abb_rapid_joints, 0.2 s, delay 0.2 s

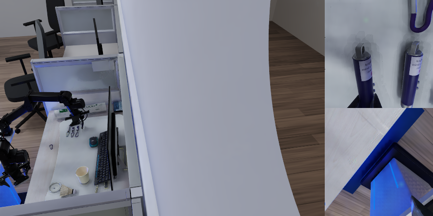R joints 5 85 74 -77 -1 56, 257 -274 150, -2 0 -100, -78 -62 2, 86. L joints -8 143 146 -75 -6 80, 543 231 89, 25 5 -97, -97 -2 -25, 12. Camera 874 -1278 1305, 13 79 -60, 99 -16 0
T_ROB_R: MoveAbsJ [4.7,85.3,74.1,-77.5,-0.6,56.5], vmax, fine, tool0;
T_ROB_R: g_MoveTo 86.3;
T_ROB_L: MoveAbsJ [-8.2,143.4,145.7,-74.9,-6.0,80.0], vmax, fine, tool0;
T_ROB_L: g_MoveTo 11.5;

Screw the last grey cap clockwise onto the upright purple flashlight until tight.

T_ROB_R: g_MoveTo 87.4;
T_ROB_L: MoveAbsJ [-8.1,144.1,143.9,-74.7,-6.5,80.3], vmax, fine, tool0;
T_ROB_L: g_MoveTo 0.0;
